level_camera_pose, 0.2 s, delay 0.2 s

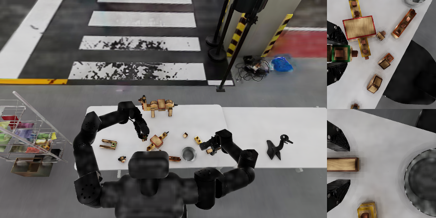R 402 1381 479, -1 100 1, -36 -1 93, 53. L -125 1219 527, 14 96 -23, -86 0 -51, 31. Camera 1429, 1 85 53, 100 -2 0
R600845370499600501464499593053 L469805382514596477414500449031

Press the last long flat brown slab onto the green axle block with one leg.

R600850370500600501464499593055 L469805382514596477414500449017
